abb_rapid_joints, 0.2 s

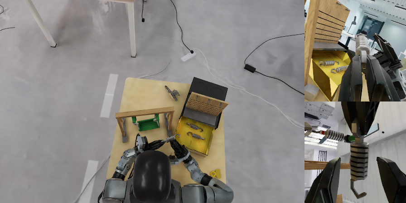R joints -17 -53 57 -12 -68 29 -54, 233 -74 158, 61 68 41, -55 0 83, 43. L joints -4 17 -17 -19 -38 11 -45, 219 -32 148, 39 -88 26, -88 -28 38, 6. Camera 9 22 1073, 42 1 -91, 7 -100 2
T_ROB_R: MoveAbsJ [-16.7,-53.2,57.2,-11.7,-68.3,28.9,-53.6], vmax, fine, tool0;
T_ROB_R: g_MoveTo 43.4;
T_ROB_L: MoveAbsJ [-4.1,16.7,-17.3,-19.3,-37.6,10.6,-44.5], vmax, fine, tool0;
T_ROB_L: g_MoveTo 5.8;

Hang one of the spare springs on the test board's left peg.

T_ROB_R: MoveAbsJ [-18.1,-55.1,57.3,-10.7,-67.8,26.3,-54.2], vmax, fine, tool0;
T_ROB_R: g_MoveTo 44.1;
T_ROB_L: MoveAbsJ [-3.5,14.0,-18.5,-11.5,-12.4,-18.4,-45.7], vmax, fine, tool0;
T_ROB_L: g_MoveTo 0.0;
